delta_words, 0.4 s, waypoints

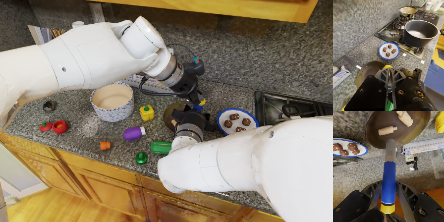R 112 487 488, 27 23 93, -92 -22 33, 27. L 112 432 467, 62 76 19, 29 0 -96, 0. Camera 668, 0 72 69, 100 0 0

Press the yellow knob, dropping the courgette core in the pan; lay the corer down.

R right 0 tipaway 0 close 27 L left 4 down 10 away 4 tipaway 0
